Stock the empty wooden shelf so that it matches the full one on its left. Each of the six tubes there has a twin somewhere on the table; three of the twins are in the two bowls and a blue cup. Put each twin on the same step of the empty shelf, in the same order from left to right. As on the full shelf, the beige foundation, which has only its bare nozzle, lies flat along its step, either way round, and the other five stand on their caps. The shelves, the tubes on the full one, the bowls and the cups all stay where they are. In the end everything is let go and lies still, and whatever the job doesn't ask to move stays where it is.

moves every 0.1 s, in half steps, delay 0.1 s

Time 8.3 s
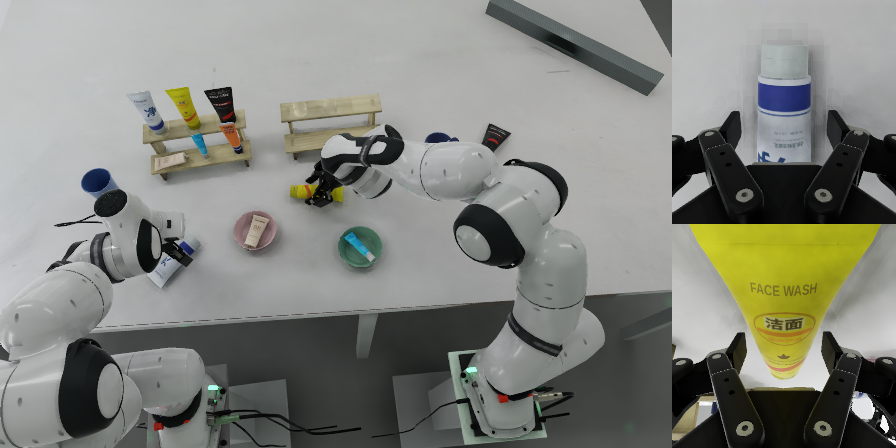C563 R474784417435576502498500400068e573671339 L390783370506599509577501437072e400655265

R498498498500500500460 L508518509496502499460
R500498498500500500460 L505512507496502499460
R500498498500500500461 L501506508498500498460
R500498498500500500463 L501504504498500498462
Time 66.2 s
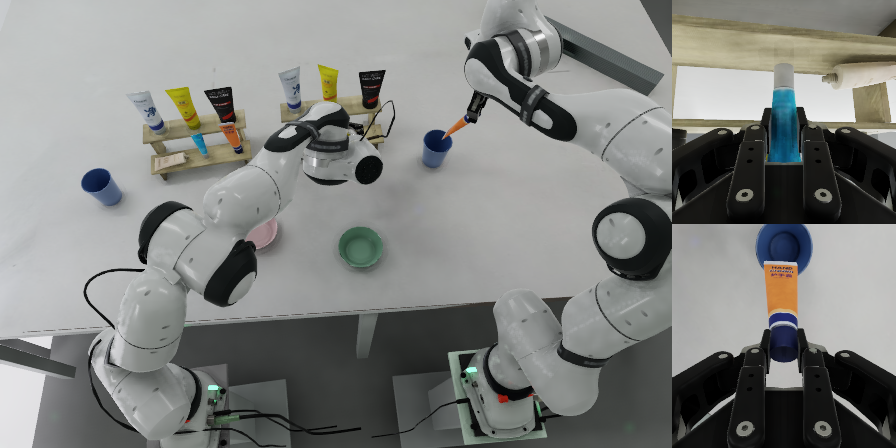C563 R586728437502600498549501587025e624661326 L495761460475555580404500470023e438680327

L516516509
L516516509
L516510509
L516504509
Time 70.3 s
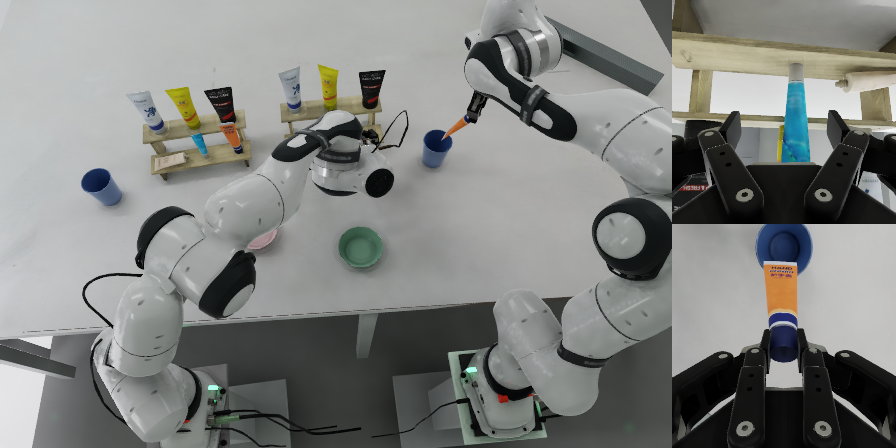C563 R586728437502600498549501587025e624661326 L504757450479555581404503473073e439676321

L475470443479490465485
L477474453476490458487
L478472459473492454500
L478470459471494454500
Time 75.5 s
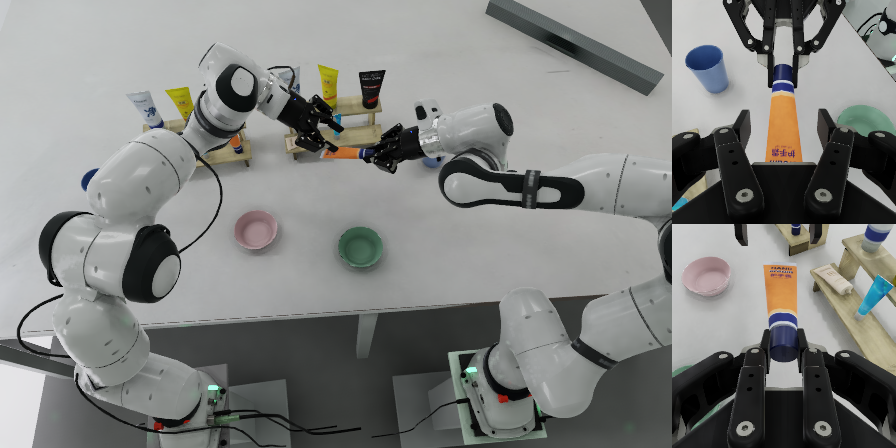C563 R517734414425563521527500596025e650675325 L501724419577561481477500403058e410663319

R503502504 L503500504
R503500504
R503498504
R503498504
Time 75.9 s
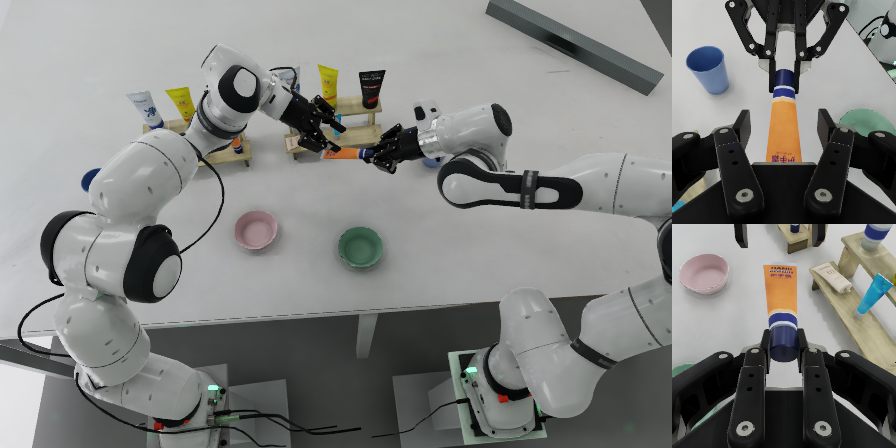C563 R517735414426563522527499596025e649674325 L502724419577560482478499403058e410663319

R502496502
hold
hold
hold
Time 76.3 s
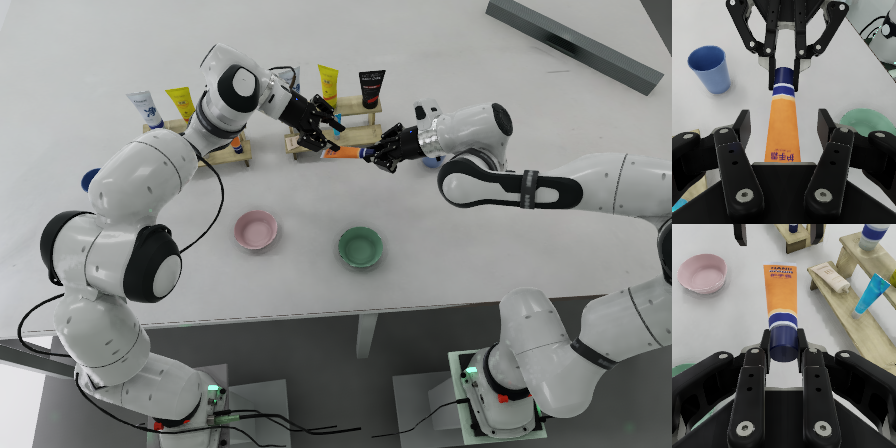C563 R517735414426563522528499596025e649674324 L501724419578561482478499402058e410663319

hold
hold
hold
L509512496
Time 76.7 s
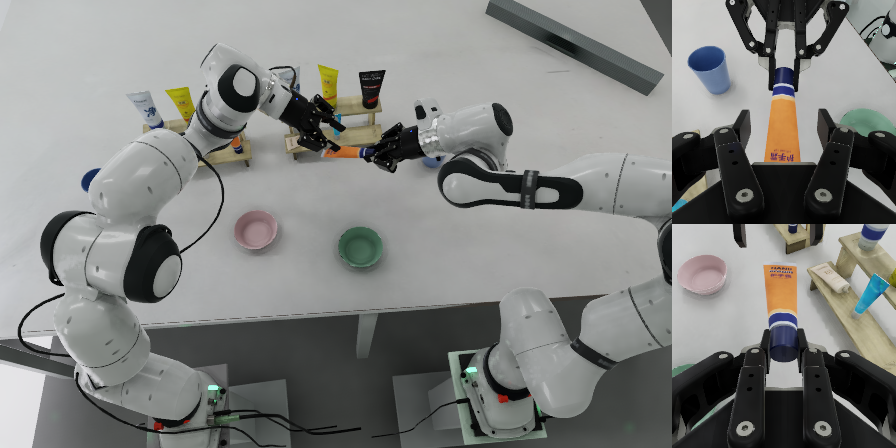C563 R517735414426563522528499596025e649674324 L502724419578561482478499403058e410663319

L517522495498502498500
L528536495
L534544496
L536546496
L533544494
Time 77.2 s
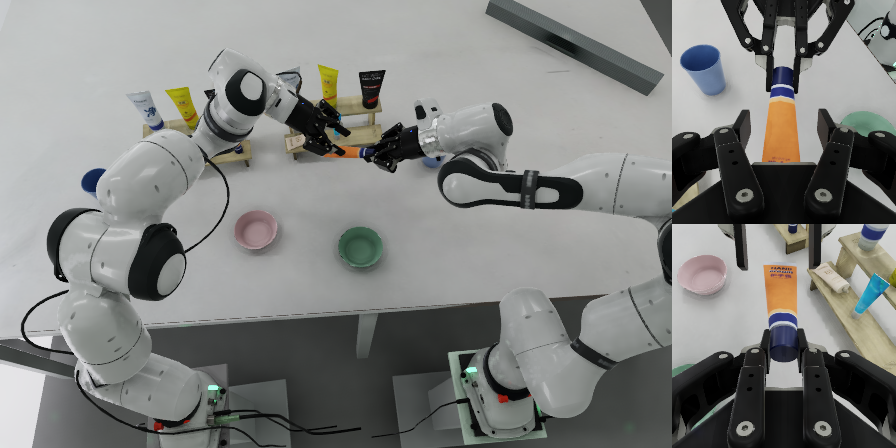C563 R517735414426563522528499596025e649674324 L505728418578560480477497403058e412665321

L529538493
L523532492506502499500
L519528492506502499500
L515524491506504497500
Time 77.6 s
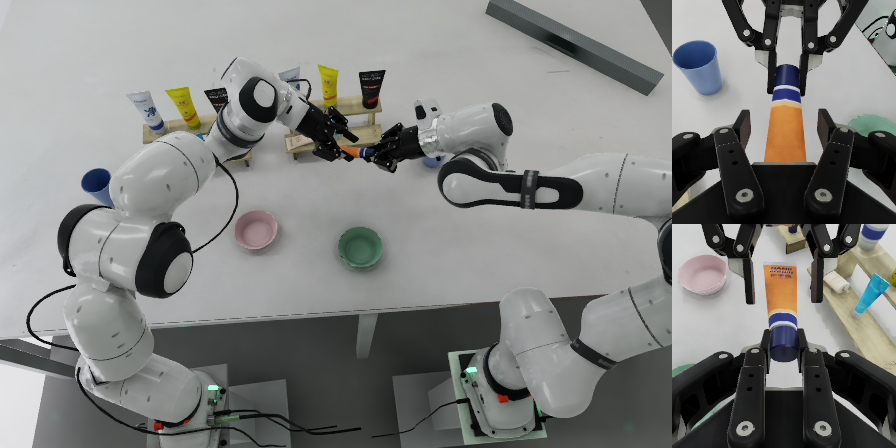C563 R517735414426563522528499596025e649674324 L510733418577560480478496403058e414666323

L511520492506504497500
L507518493506502497500
L503512495506502497500
L501510494506502499500
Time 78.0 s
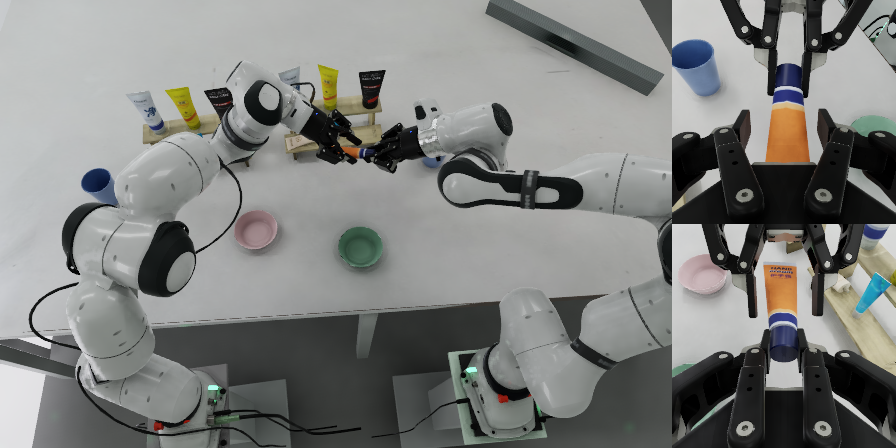C563 R517735414426564522528499596025e649674324 L512736418577560480477496403058e415667324

L499508494506502499500
L499506494506502499500
L499506494506502499460
L499504494506502499460
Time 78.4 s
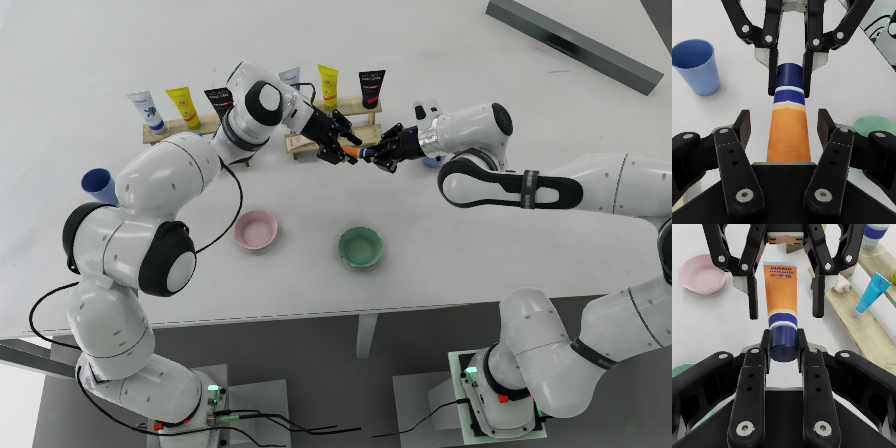C563 R517735414426564522528499596025e649674324 L512736418577560480477496403057e415667324

L497504492506502499460
L493502493504502499460
R497500496 L491498496504500499475
R495500497 L489498496504500499476
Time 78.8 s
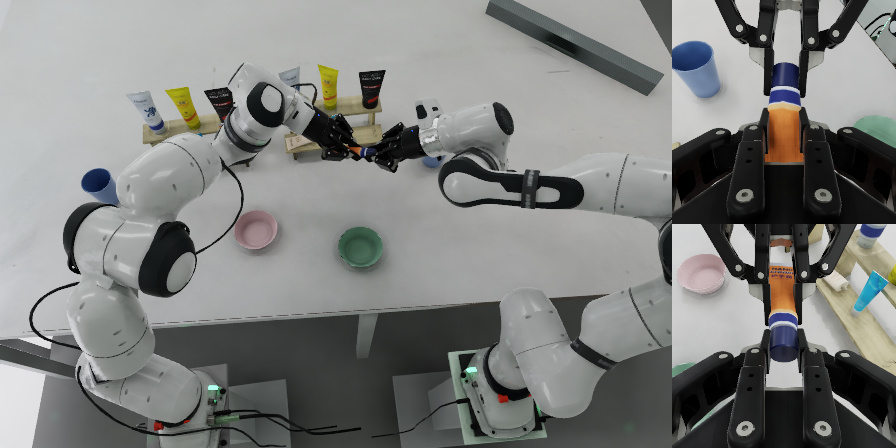C563 R518735415426564522528500596025e649674324 L513736417577560480477497403025e415667324

R495500497502498500531 L489498496504500499476
R495500497502498500531 L489498496504500499476
R495500497502498500531 L489498496
R498502498500498500523 L489496494
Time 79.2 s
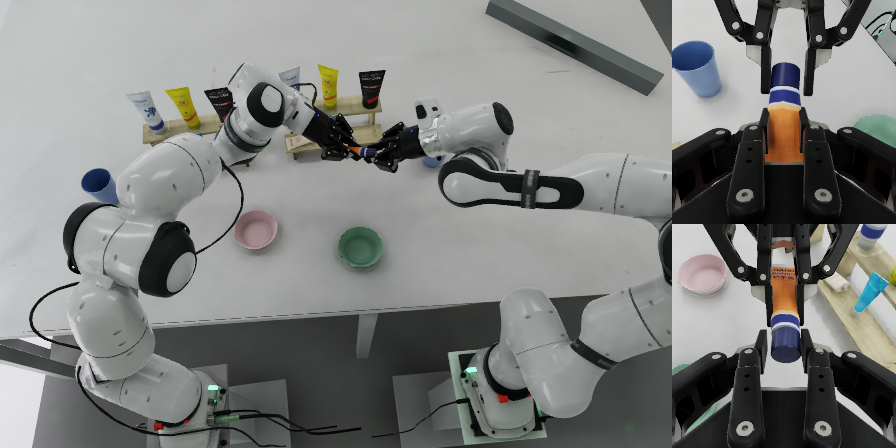C563 R517734414426563522528499596038e649674324 L513737418577560480477498403025e415667324

R500504500500500500511 L493492493
R502506502 L495490493
R503506504 L497492492
R503506504 L499494494
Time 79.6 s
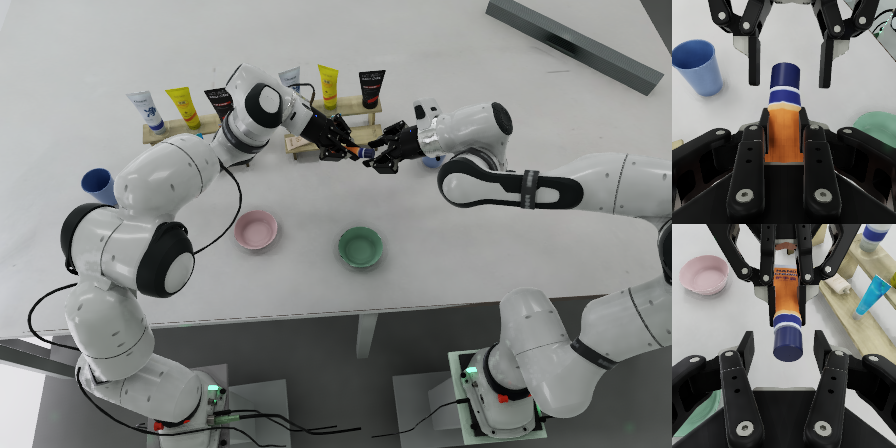C563 R517734414426563522527499596056e649674324 L512737417578560481477499403025e414666323

R502504502
hold
hold
hold
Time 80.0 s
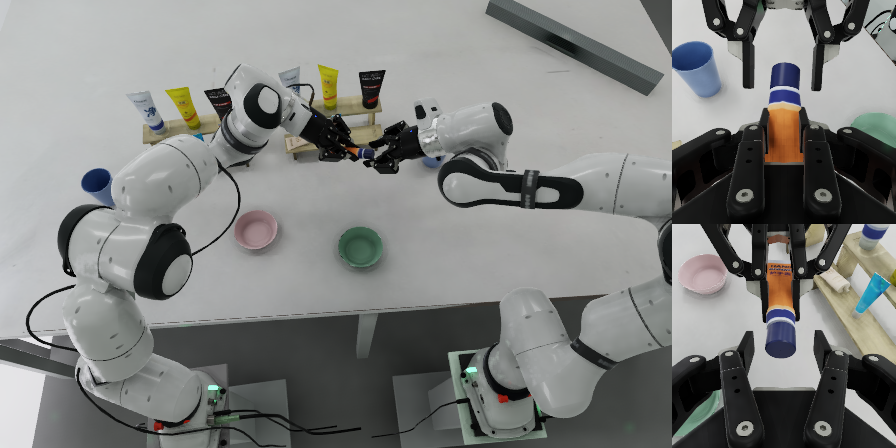C563 R517734414426564522528499596056e649674324 L511736417578560481477499403025e414666322

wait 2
R508490499
R514478497
R529456493
R541438489
R543438488
R542438486
R536444487
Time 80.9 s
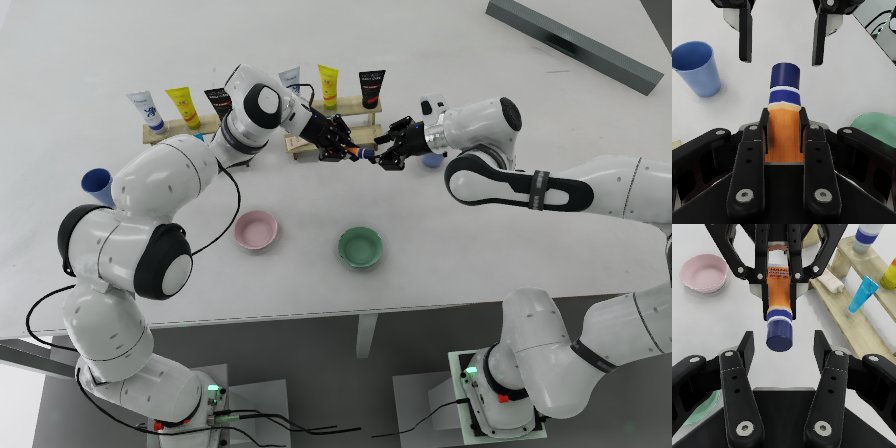C563 R521729414427564523528497596056e651673320 L511736417578560481477499403025e414666322

R532448486
R528454487
R524458487
R520466488
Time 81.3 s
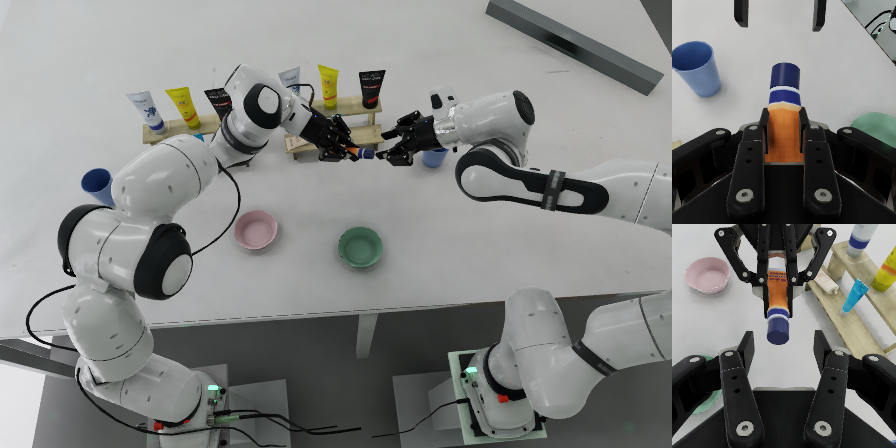C563 R525724413427564523528497596056e654675316 L511736417578560481477499403025e414666322

R518470489
R518470489
R518468489
R521468490
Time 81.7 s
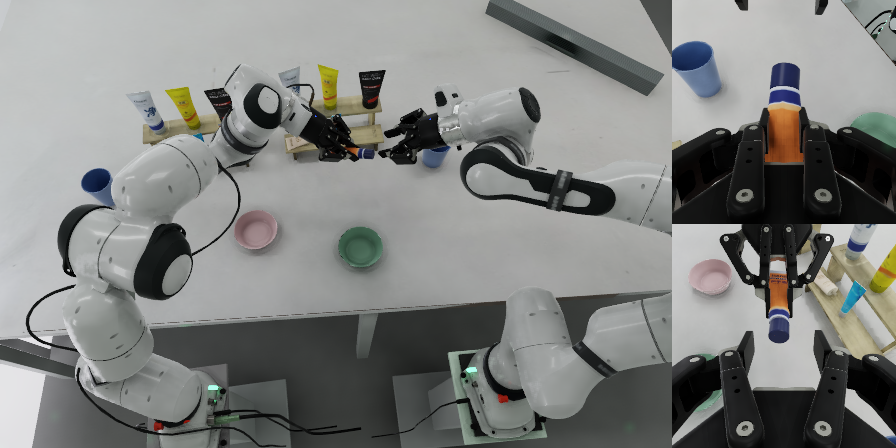C563 R526721412426564523528497596056e655675315 L511736417578560481477499403025e414666322

R519472491
R517478491
R513482492
R511484492
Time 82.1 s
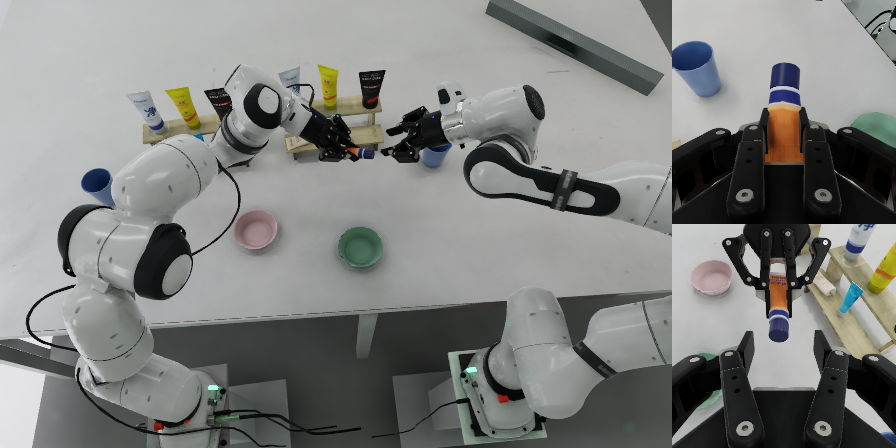C563 R527719412426564523528497596056e656676314 L511736417578560481477499403025e414666322

R511484492
R511484492
R509486492
R507490495
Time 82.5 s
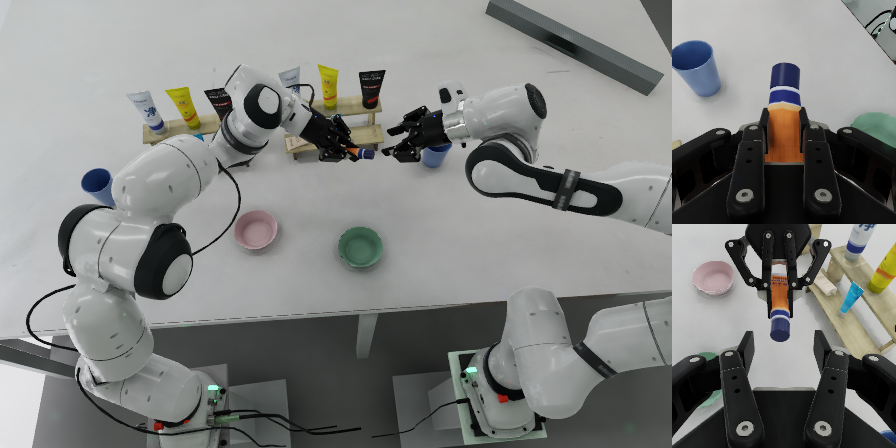C563 R528718412426564522527498596056e657676313 L511736417578560481477499403025e414666322

R504496497
hold
hold
R498504500
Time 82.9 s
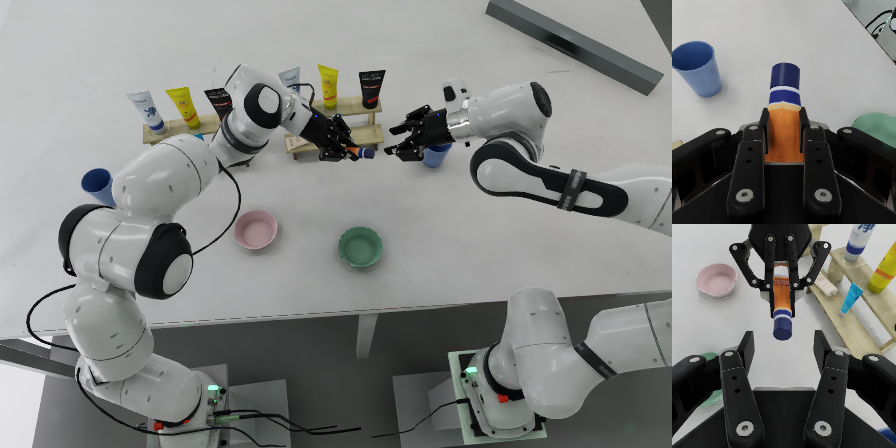C563 R529717411426563522528499596056e658677313 L512736417578560481477499403025e414666322

R498504500
R498504500
R498504500
R498504500
R498504500
R498504500
R498504500
R512504508499500494500 L501502504505502503490
R525504516498500490500 L502504510509502506490
R552502531497500482500 L504508520519504513490
R578500547496502478500 L505516526528506519490
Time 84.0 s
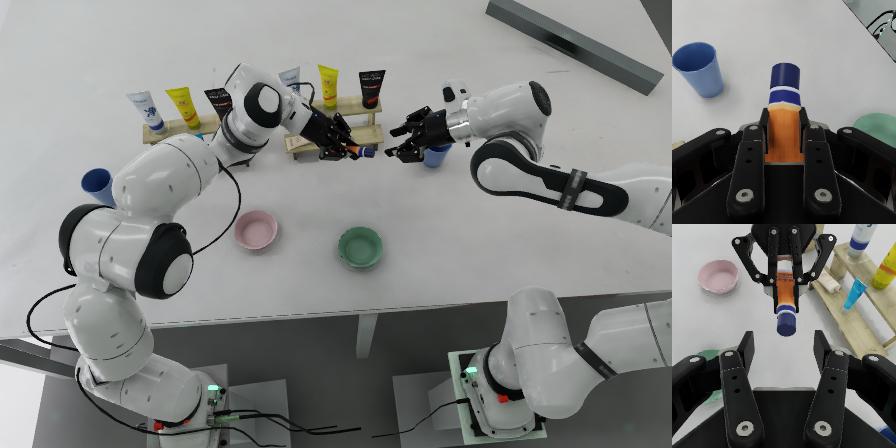C563 R530718410427565520527501596056e658677312 L512735418578560482477501403025e414666322

R576498549498502478500 L506518523528508519490
R581498554500500476500 L506518523530508521490
R583504556499500472500 L503520528533510523490
R588506561499500470500 L499520531535510524490
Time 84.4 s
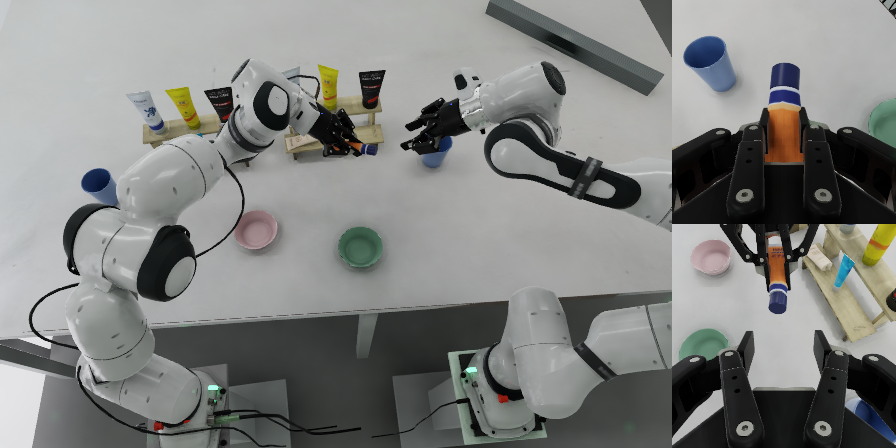C563 R540718415432572517527503596056e658677311 L513736421573568488475510404025e416666322

R593506566498500468500 L500520533535510526490
R596506568500500467500 L500520535535510526490
R595504566500500467500 L500518535535512526490
R595504566500498465500 L501518536536512528490
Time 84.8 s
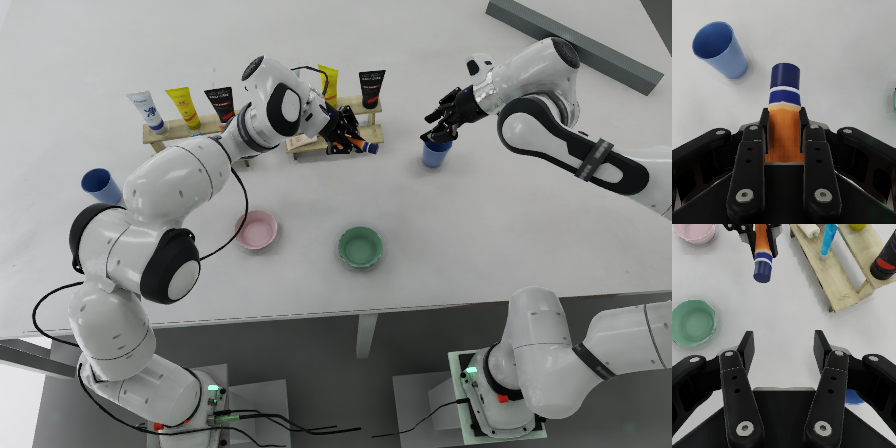C563 R553719421441580514528503596056e655675311 L514738425565576497471522407025e418667322

R595502564498498466500 L499518537536512528490
R591500565498498466500 L501516536533510526490
R587498565498498468500 L501516540536512530490
R587498565500498465500 L500516547541512535490
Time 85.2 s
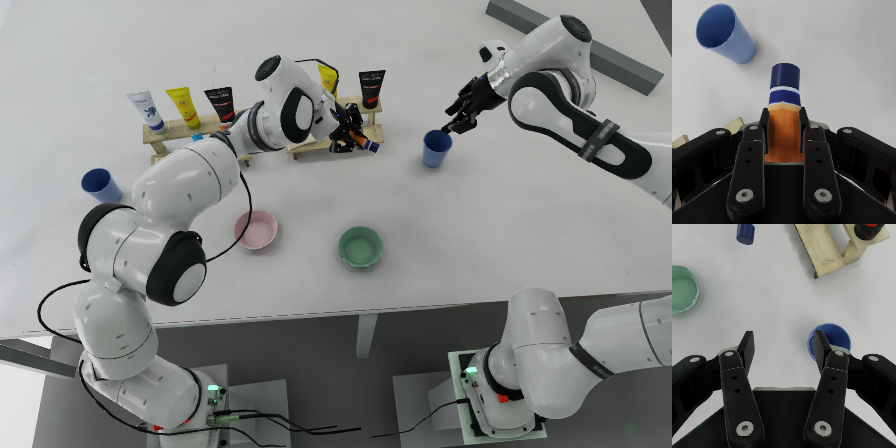C563 R566720427452587511528504596056e651671313 L515741429556583507463532413025e421668322

R576496557501496469500 L503516552544512539490
R562494548502496475500 L507514552542512539490
R539492536503496481500 L510514553542512539490
R525492526503498485500 L508512555542512539490
